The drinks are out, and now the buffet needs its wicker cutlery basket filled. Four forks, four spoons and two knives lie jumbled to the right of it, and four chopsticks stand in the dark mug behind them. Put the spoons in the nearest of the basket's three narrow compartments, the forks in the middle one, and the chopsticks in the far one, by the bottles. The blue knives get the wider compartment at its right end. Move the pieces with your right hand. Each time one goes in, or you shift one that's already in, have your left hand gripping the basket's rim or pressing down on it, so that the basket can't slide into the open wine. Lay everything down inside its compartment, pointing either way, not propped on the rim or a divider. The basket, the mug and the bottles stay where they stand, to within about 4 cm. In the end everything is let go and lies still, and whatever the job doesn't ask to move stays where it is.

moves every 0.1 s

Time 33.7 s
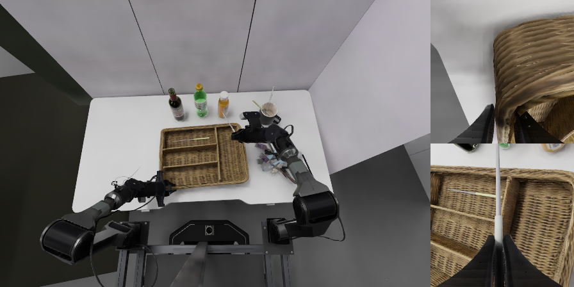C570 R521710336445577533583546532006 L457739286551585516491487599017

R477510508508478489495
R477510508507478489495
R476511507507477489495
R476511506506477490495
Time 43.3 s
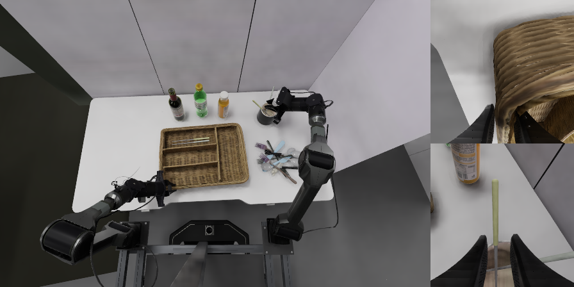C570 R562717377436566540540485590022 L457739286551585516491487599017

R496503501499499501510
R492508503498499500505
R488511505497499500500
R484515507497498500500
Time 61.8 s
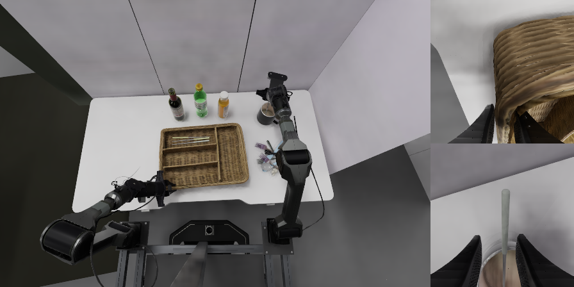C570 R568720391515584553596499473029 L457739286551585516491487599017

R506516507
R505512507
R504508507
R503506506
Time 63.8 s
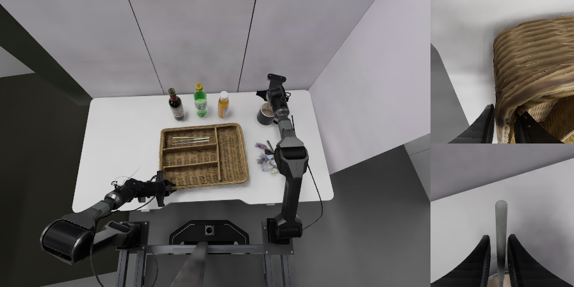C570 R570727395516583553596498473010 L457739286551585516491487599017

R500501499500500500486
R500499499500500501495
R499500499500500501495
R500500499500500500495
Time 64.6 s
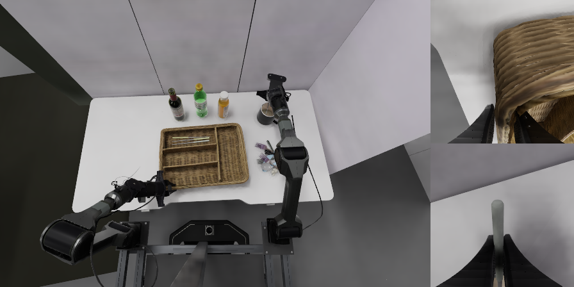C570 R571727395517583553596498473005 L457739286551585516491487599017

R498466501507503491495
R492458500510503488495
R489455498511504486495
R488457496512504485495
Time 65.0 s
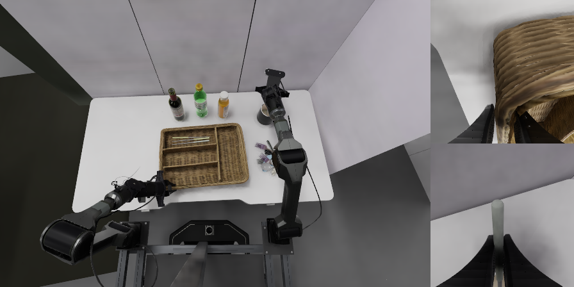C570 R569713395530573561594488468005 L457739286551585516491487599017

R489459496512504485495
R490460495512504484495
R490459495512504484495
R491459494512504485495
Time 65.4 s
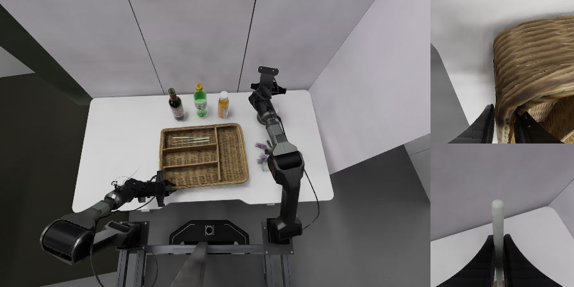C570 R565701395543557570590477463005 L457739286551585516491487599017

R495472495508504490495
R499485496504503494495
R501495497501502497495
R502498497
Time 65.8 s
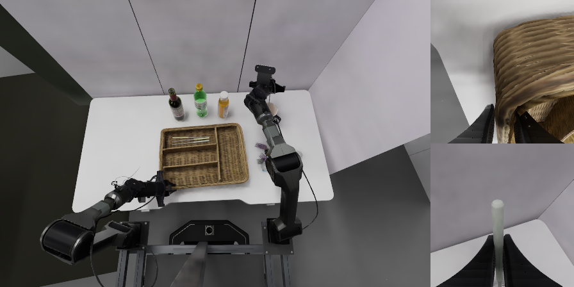C570 R564696394547550572588473461005 L457739286551585516491487599017

R501499497
R501498497
R500498498
R500498498
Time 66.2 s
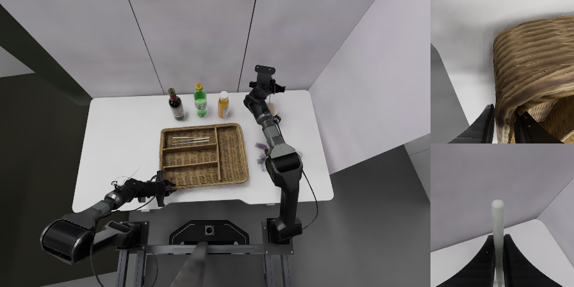C570 R564695394548550572588473460005 L457739286551585516491487599017

hold
hold
hold
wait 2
R496502498500501503495
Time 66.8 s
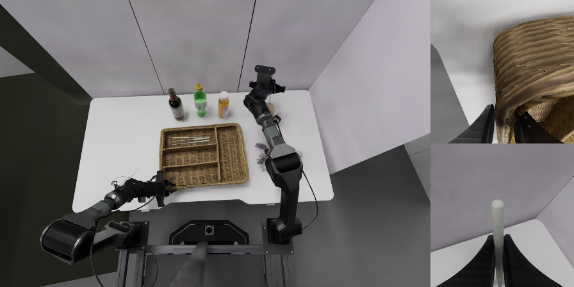C570 R564695394548550572588473460005 L457739286551585516491487599017

R492504496499501505495
R484507492499503510495
R476511488498504514495
R469515484497506519495
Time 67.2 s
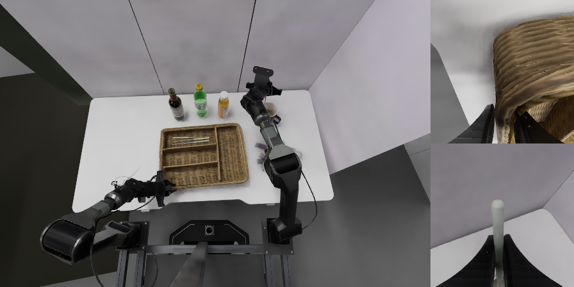C570 R561696391547554570588478458005 L457739286551585516491487599017

R464516481497507521495
R463517480497508522495
R462515480497508523495
R463516481496509522495
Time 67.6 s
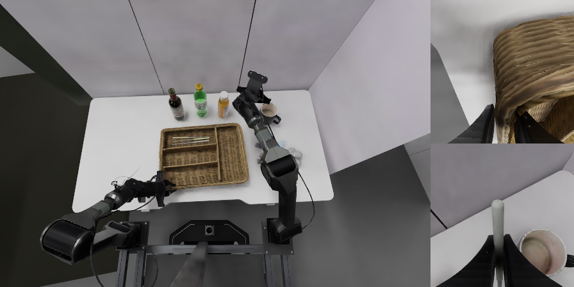C570 R547702383539568563586498450005 L457739286551585516491487599017

R463516481495509522495
R462516481495510522495
R461516481495510522495
R461516482494511521495
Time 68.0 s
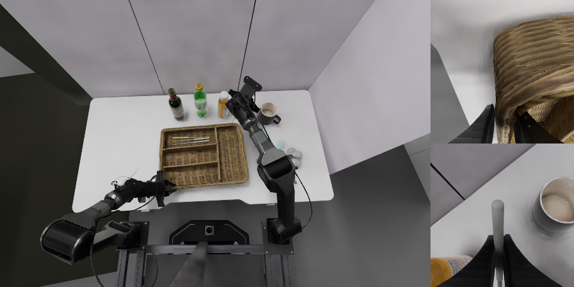C570 R536706376529579555578513439005 L457739286551585516491487599017

R461517482494511521495
R461518482493511520495
R460520481493511520495
R460520481492512520495
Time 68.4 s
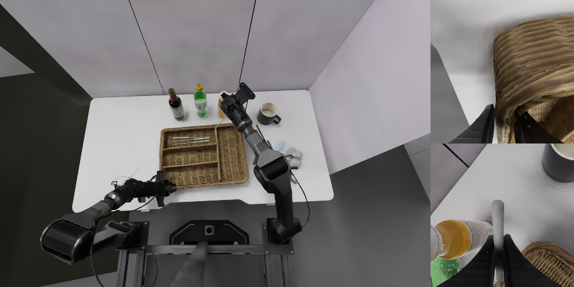C570 R524711369519587546566524429005 L457739286551585516491487599017

R459520481492512520495
R460520481492512520495
R460520482492512519495
R459520481491512519495
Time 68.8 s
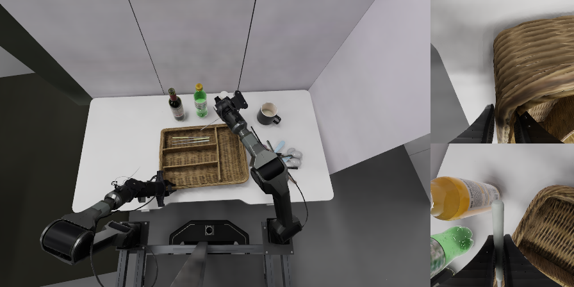C570 R514714363508592538551529419005 L457739286551585516491487599017

R459521481490512518495
R459521481489512518495
R459520481488513518495
R459519481488513517495
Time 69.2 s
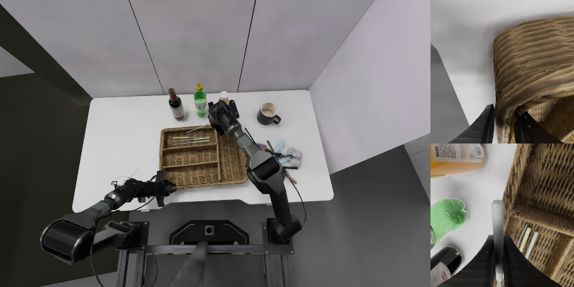C570 R500721356494596526531527409005 L457739286551585516491487599017

R459518480488513517495
R461519481488512515495
R463521483487512514495
R470527487488509510495
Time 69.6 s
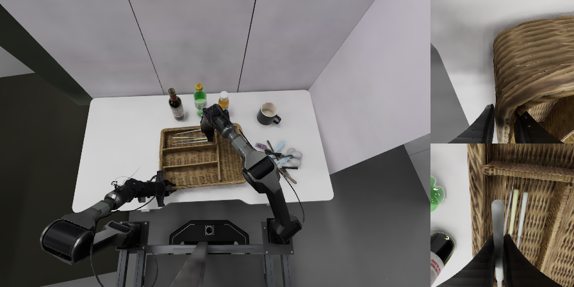C570 R489726349484598515515517403005 L457739286551585516491487599017

R476532491489507507495
R485535495492504503495
R490534498494502501495
R493530501496501501495
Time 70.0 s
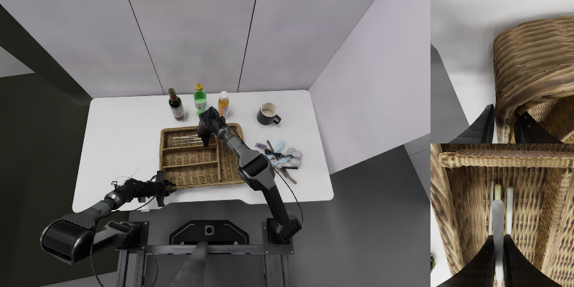C570 R486737346484599507511509401005 L457739286551585516491487599017

R493520502497501501495
R493516503
R494514503498500502495
R494514502
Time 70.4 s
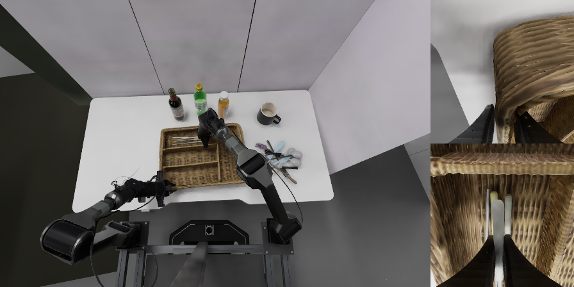C570 R486742347486599505510506401005 L457739286551585516491487599017

R495514502498500501495
R495513502
R495512502498501501495
R495512502
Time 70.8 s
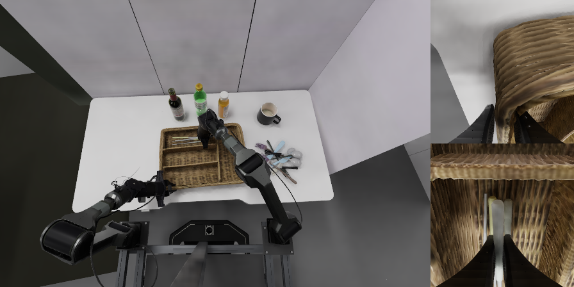C570 R486745347486599503510505401005 L457739286551585516491487599017

R496512501
R496509501
R496506501
R496506501
R496506501
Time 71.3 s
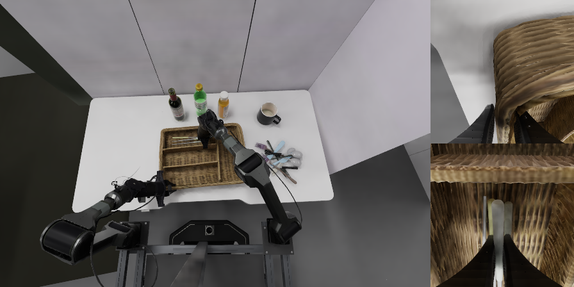C570 R486747347487599503510504401005 L457739286551585516491487599017

R496505501
R496505501
R496503501
R497501501
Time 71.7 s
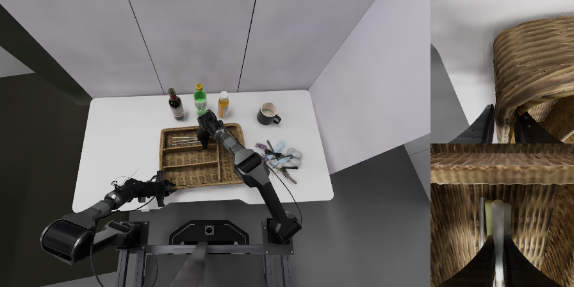C570 R485748346486599502510503401005 L457739286551585516491487599017

R498500501
hold
hold
hold
hold
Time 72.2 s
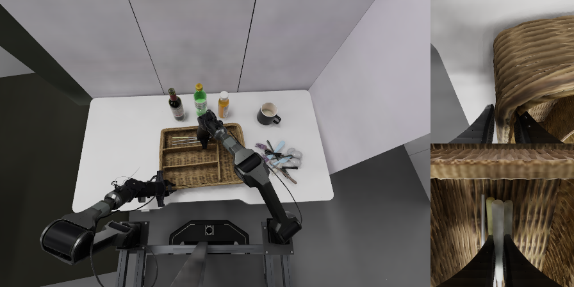C570 R485748347485599502510504401005 L457739286551585516491487599017

R501500500499500499515
R501500500499500499515
R501500500499500499510
R502500498
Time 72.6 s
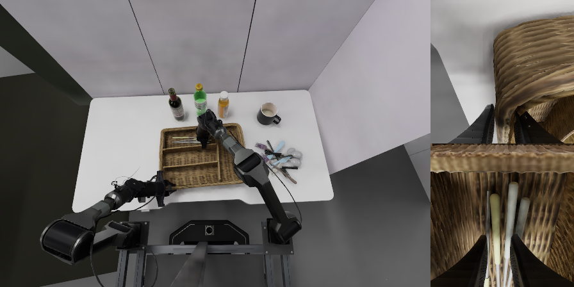C570 R484748348485599503510505401019 L457739286551585516491487599017

R502501498
R502501499
R501496499500500500500
R501491500
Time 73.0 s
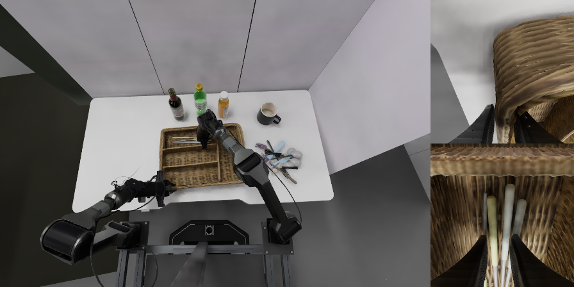C570 R484748347485599502510503401019 L457739286551585516491487599017

R500480500503500502500
R500468500505500504500
R500458500507500505500
R501456501507500505500
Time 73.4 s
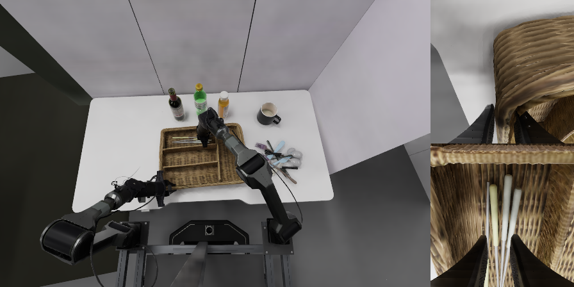C570 R485739347483598505510507401019 L457739286551585516491487599017

R507462499505501504500
R514469497503501502500
R525480494501502500500
R535488493499502498500
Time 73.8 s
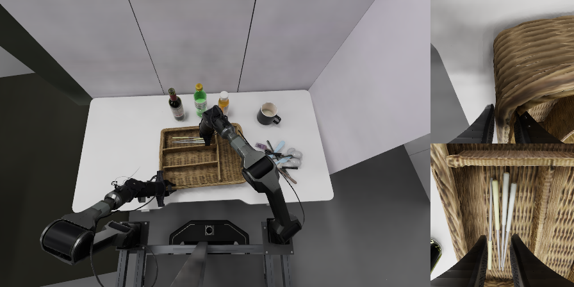C570 R489729345482598508508509401019 L457739286551585516491487599017

R541494492499502498500
R543496492499502498500
R542496492499502498500
R542496492500502498500
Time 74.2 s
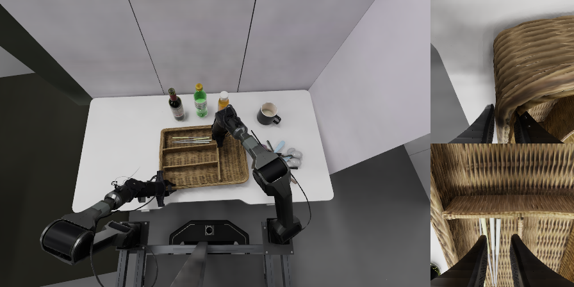C570 R504728342485599504505505400019 L457739286551585516491487599017

R542496492500502498500
R542496492500501497500
R543496492500501497500
R544497491499501497500
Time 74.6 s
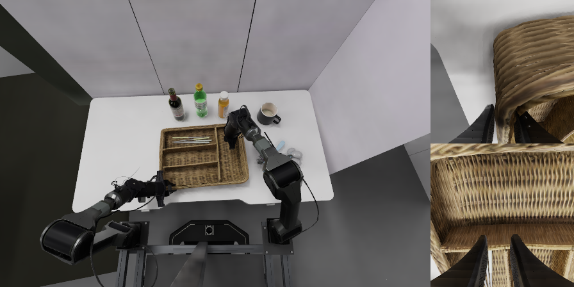C570 R517727339487599502503502400019 L457739286551585516491487599017

R545497491500501496500
R545497491500501496500
R545497491500501496500
R545498491499501496500
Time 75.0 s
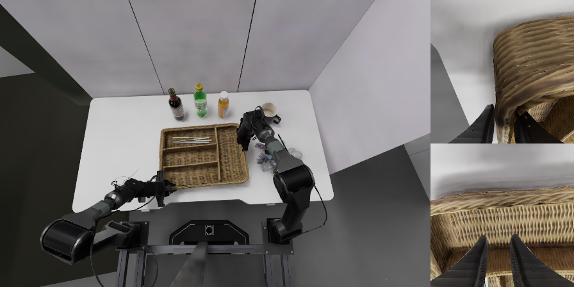C570 R531726336491600500500500400019 L457739286551585516491487599017

R545498490499501496500
R545498490499501496500
R546498488499501495500
R546498487498501495500
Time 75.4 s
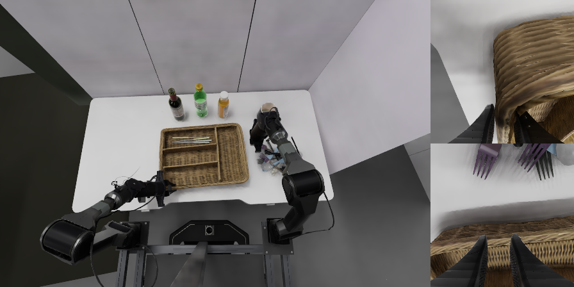C570 R545725334494600500497499400019 L457739286551585516491487599017

R532499490498500496500
R529499490498500497500
R528499490499500497500
R528499489499500497500
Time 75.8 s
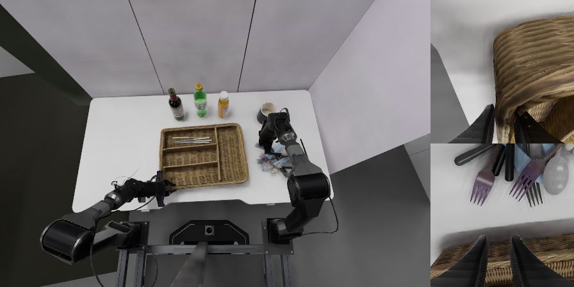C570 R554725332496600498495498400019 L457739286551585516491487599017

R521500492499500497500
R518500493499499497500
R516500493499499497500
R517499492
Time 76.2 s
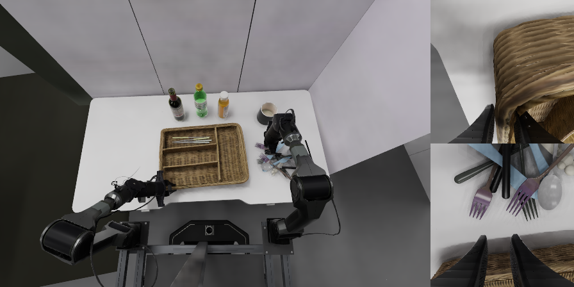C570 R559725331498600498495498400019 L457739286551585516491487599017

R516499493
R514500493499500498500
R513500493
R512500493
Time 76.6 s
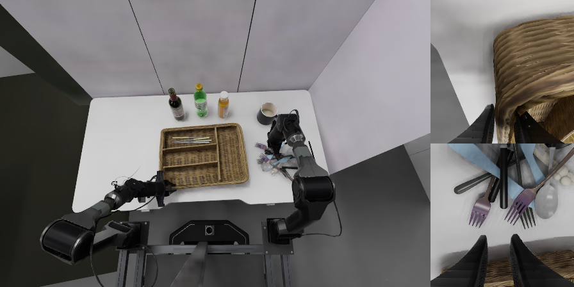C570 R563724330498600497494497400019 L457739286551585516491487599017

R512500493498499498500
R510500494
R507500495
R505500496
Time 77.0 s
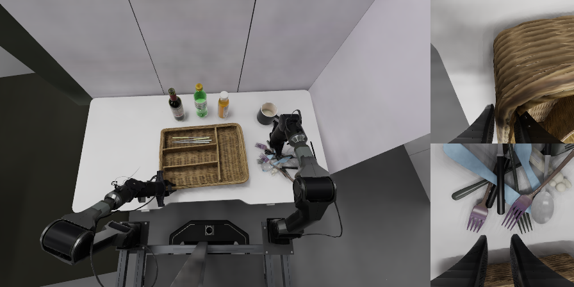C570 R565724329499600496494496400019 L457739286551585516491487599017

R504499497
R504499497
R503500497
R502500498
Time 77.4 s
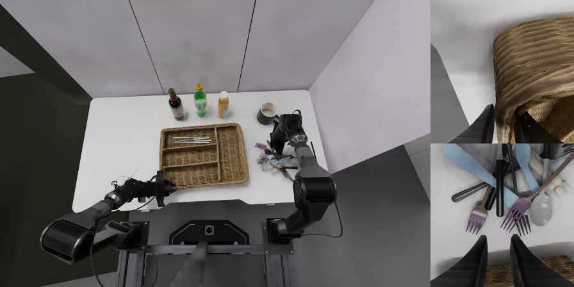C570 R566724329500600496495496400019 L457739286551585516491487599017

hold
hold
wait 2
R500500499500498500507
R501500498500495500507
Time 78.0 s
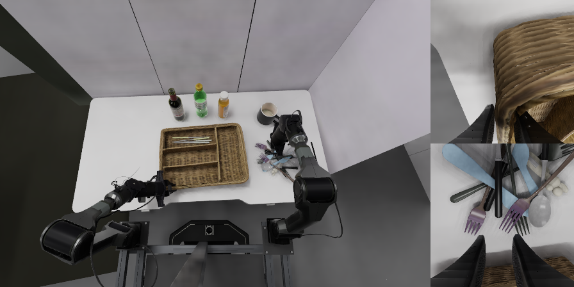C570 R566724328500600496496496400024 L457739286551585516491487599017

R502500497501489500500
R503500495501484500500
R504500494501479500500
R505500495501477500500
